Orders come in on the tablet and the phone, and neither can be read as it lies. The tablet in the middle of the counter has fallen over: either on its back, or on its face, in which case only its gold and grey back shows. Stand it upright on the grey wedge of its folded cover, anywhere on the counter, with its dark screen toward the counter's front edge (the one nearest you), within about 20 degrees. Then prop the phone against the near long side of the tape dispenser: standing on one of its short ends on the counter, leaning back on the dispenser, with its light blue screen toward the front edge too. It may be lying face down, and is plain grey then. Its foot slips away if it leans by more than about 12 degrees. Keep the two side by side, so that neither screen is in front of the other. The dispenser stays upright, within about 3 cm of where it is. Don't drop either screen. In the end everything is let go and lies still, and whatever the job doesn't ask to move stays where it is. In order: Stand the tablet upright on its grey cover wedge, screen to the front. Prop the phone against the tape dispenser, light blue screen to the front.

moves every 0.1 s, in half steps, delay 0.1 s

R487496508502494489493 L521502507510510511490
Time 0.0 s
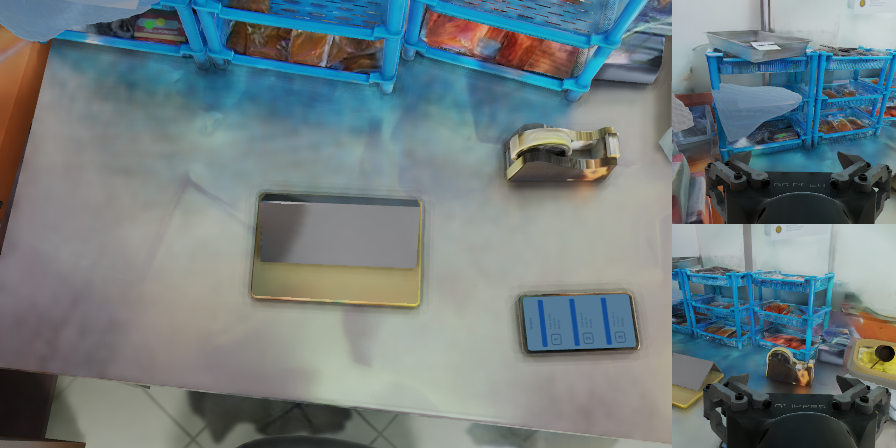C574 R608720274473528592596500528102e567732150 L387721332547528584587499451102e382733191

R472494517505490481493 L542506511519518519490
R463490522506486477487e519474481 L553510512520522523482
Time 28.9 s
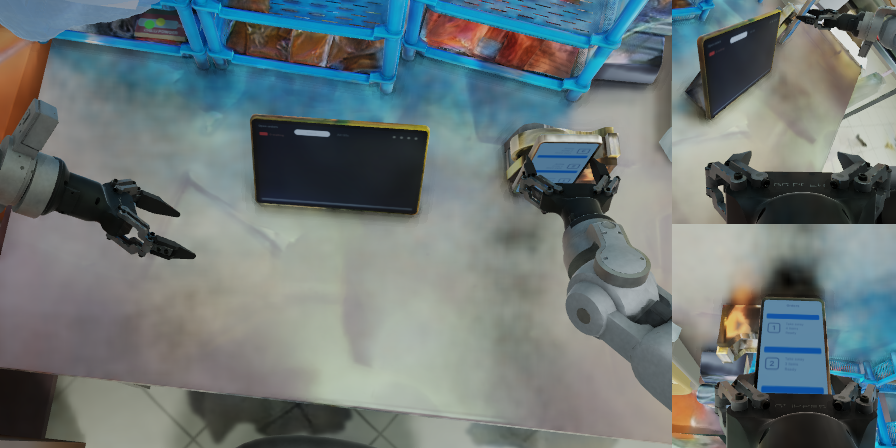C574 R581755350503558581400501503088e627671224 L454736315577562485534440428101e359645258

R496512501
R498508498
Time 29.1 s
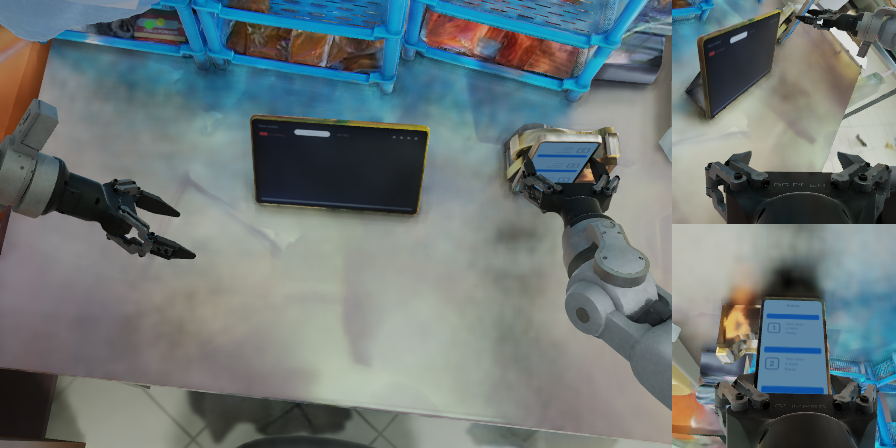C574 R581756350503558581400500503088e627672224 L454736315577562485534440428101e359645258

R498506498
R498506498
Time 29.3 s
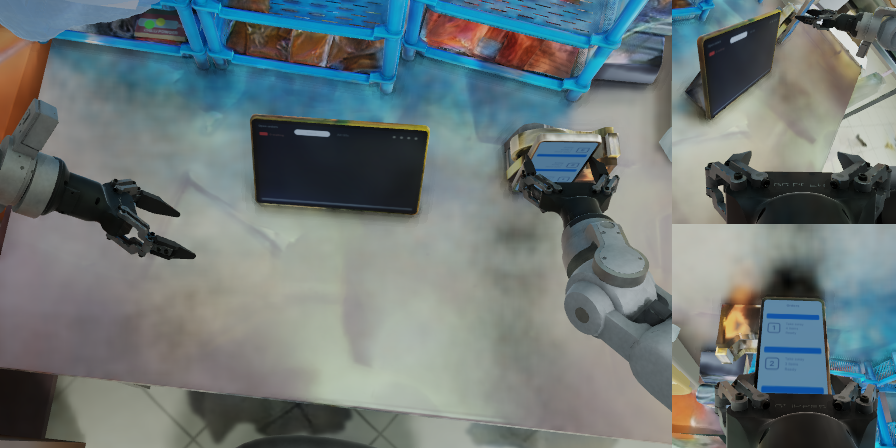C574 R581756350503558582400500503088e627672225 L454736315577562485534440428101e359645258

R498506498
R497506496
R497506496
R497506496
R497506496
R500506498
R500504498
R500504498
R500504498
R500504498
R500504498
R500504498
R500504498
R500504498
R500504498498500500515
R500504498498500500515
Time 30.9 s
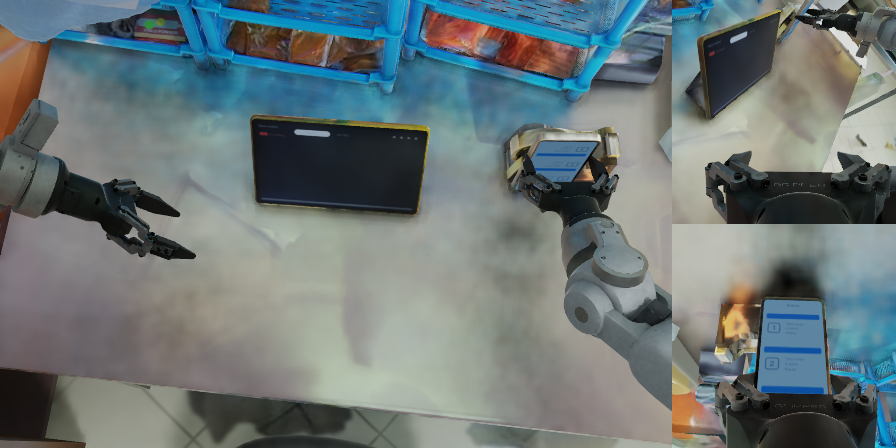C574 R581756351503558582400501503088e626672225 L454736315577562485534440428101e359645258

R500502498498500500513
R501490504502500500505
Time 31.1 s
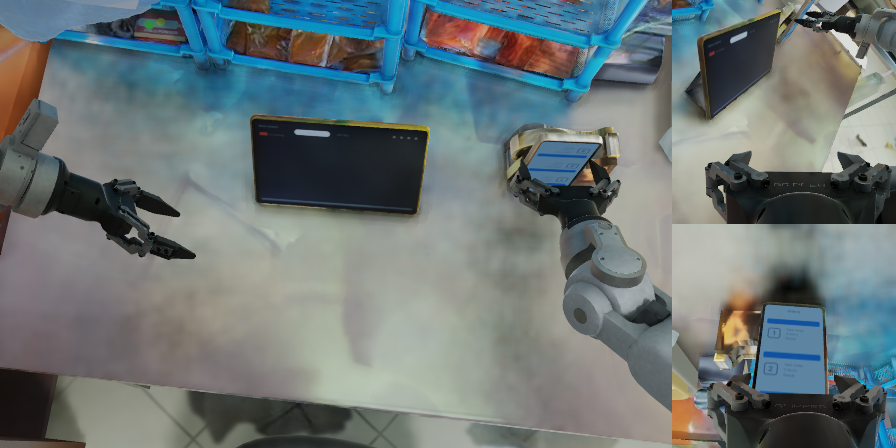C574 R581758349503559581400501503099e626672225 L454736315577562485534440428101e359645258

R501490504
R501492504
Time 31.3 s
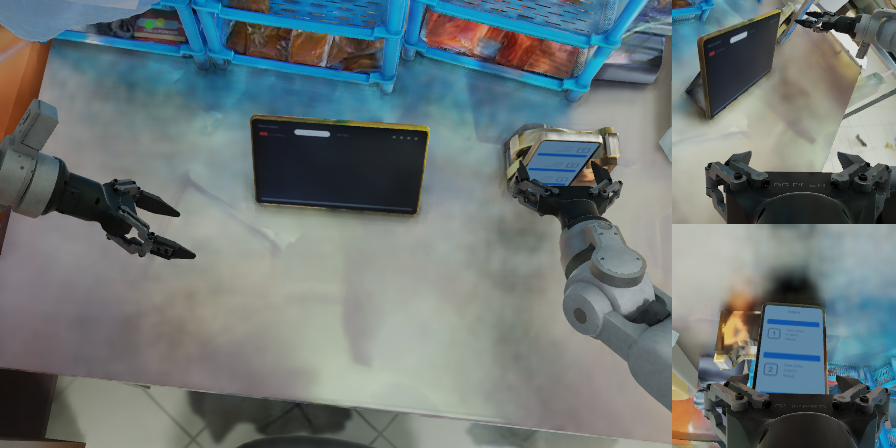C574 R581758349502559581400501503101e626672225 L454736315577562485534440428101e359645258

R501494504
R500486488
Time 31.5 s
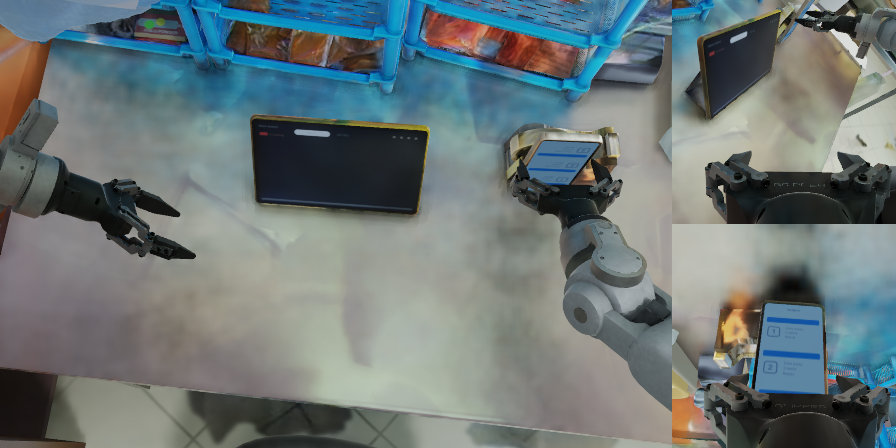C574 R580757350502559581400501503101e626672225 L454736315577562485534440428101e359645258

R500478474
R501470457
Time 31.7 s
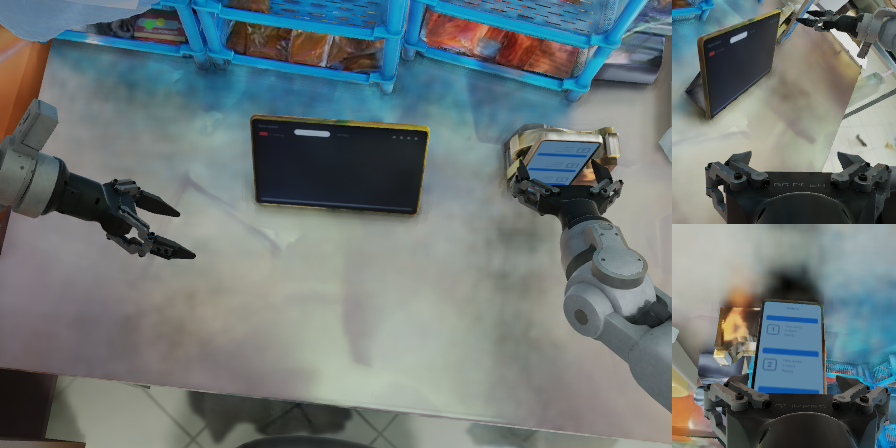C574 R580756348502559581400501502101e627671223 L454736315577562485534440428101e359645258

R498466452
R497460444
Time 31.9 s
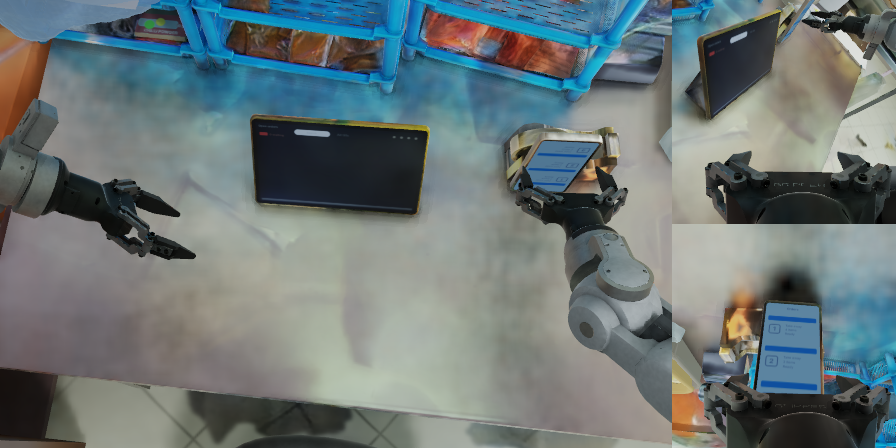C574 R580753344502559581400501503101e628670218 L454736315577562485534440428101e359645258

R494456438
R493452434
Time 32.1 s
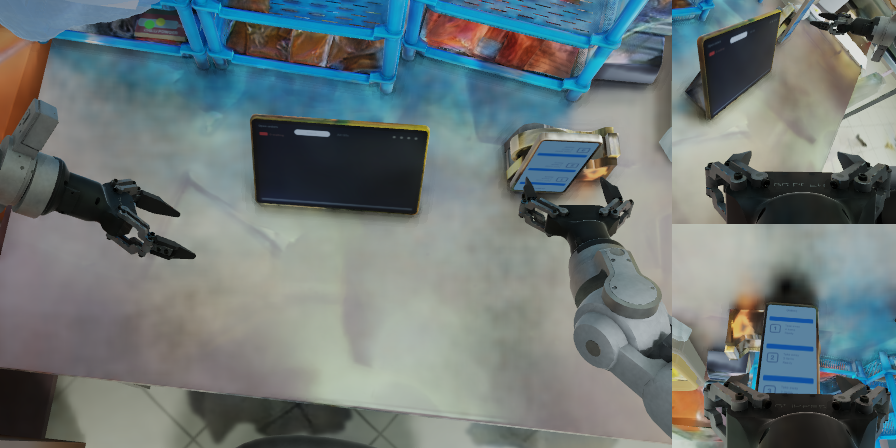C574 R580749338503559581400501503101e629669212 L454736315577562485534440428101e359645258

R493450432
R495468458
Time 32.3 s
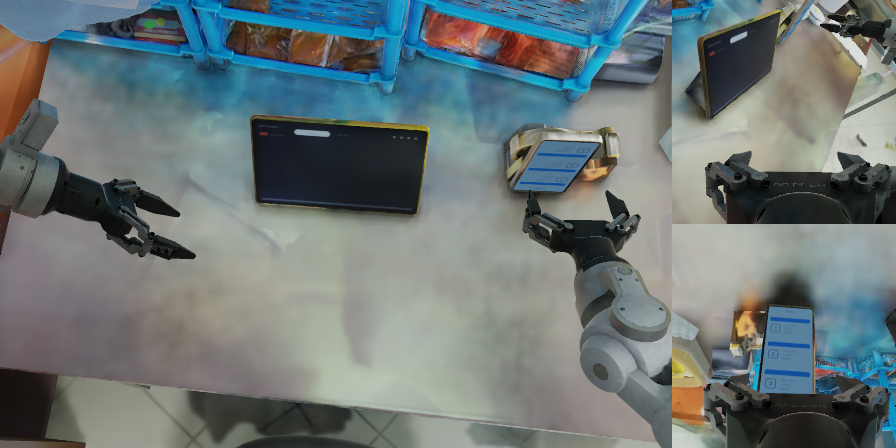C574 R580744332502559581400501503101e629669205 L454736315577562485534440428101e359645258

R498488486
hold
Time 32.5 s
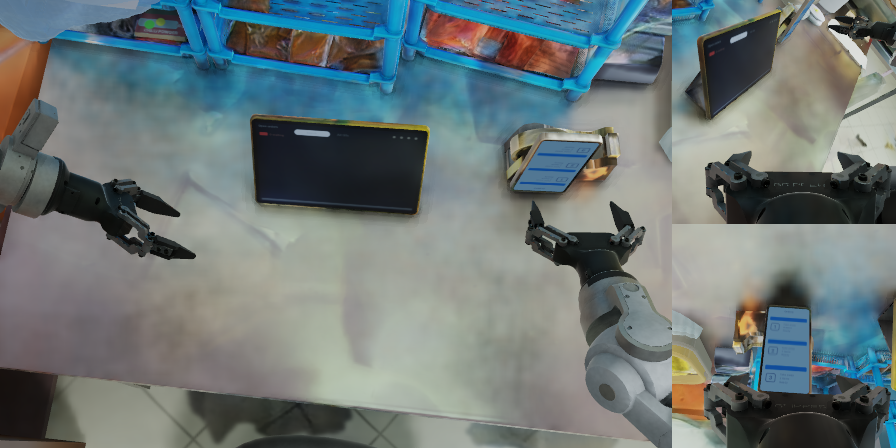C574 R579742328502559581400500503101e629669200 L454736315577562485534440428101e359645258

hold
hold
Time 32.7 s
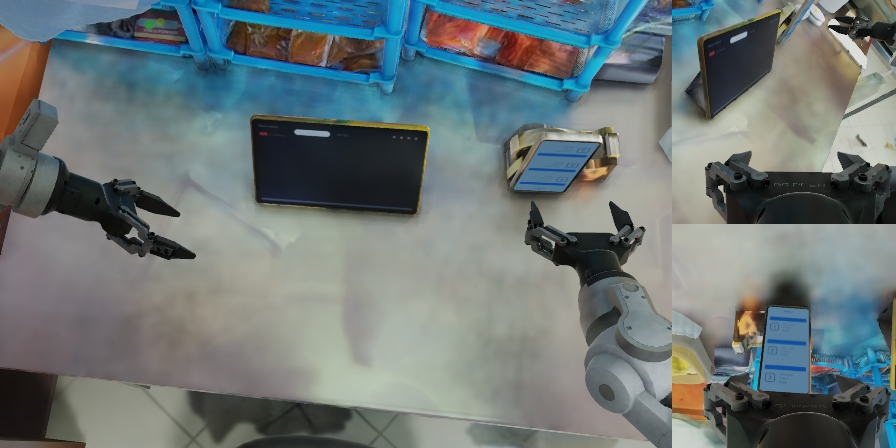C574 R579741328502559581400500502101e629669200 L454736315577562485534440428101e359645258

hold
hold
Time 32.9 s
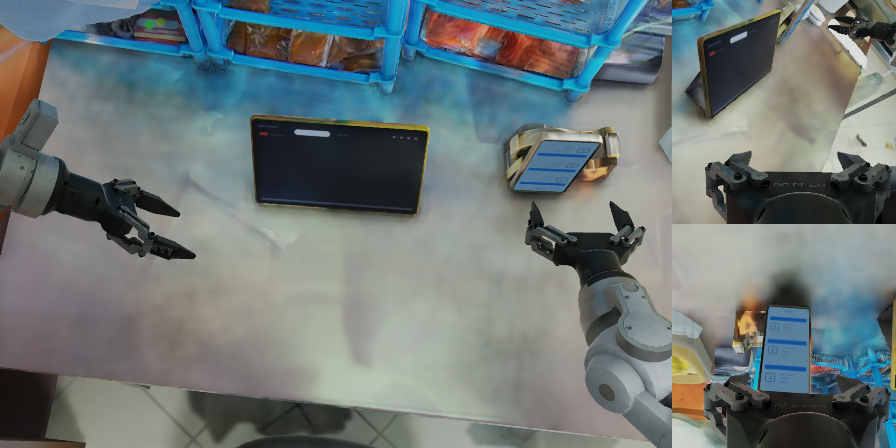C574 R579741328502559581400500503101e629669200 L454736315577562485534440428101e359645258

hold
hold
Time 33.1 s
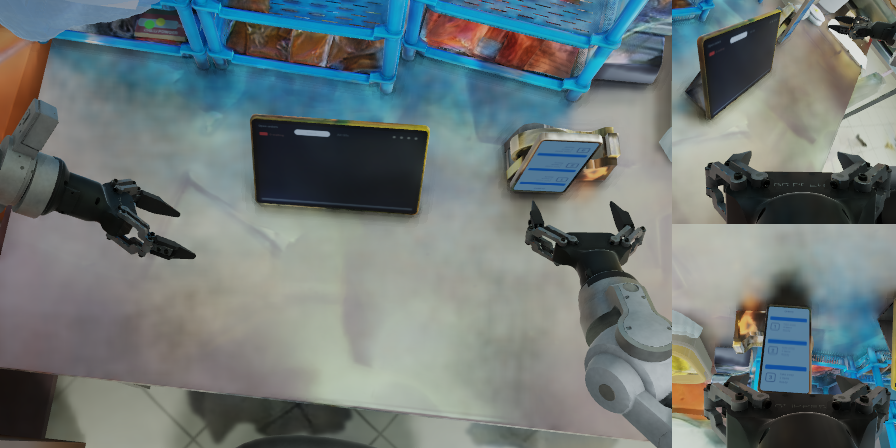C574 R579741328502559581400501503101e629669200 L454736315577562485534440428101e359645258

hold
hold
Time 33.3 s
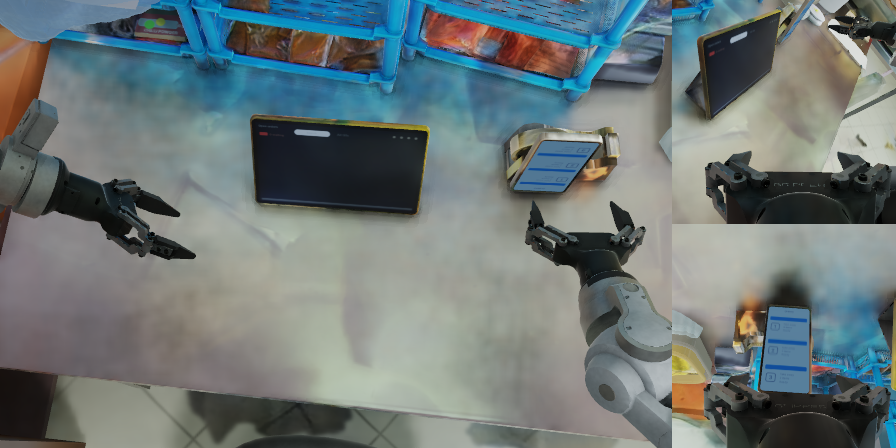C574 R579741328502559581400501503101e629669200 L454736315577562485534440428101e359645258

hold
hold
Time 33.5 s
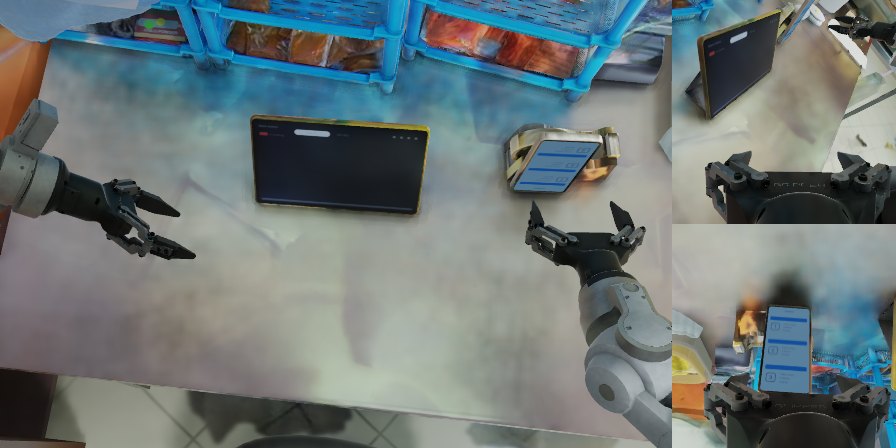C574 R579741328502558581400501503101e629669200 L454736315577562485534440428101e359645258

hold
hold
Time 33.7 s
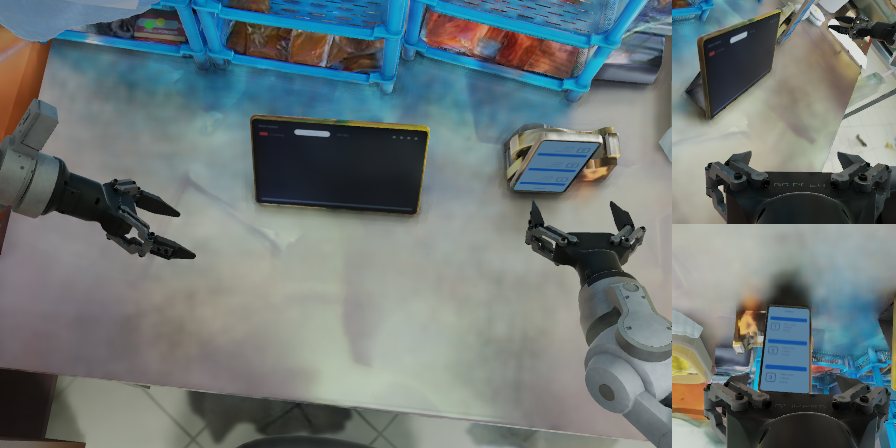C574 R579741328502558581400501503101e629669200 L454736315577562485534440428101e359645258

done
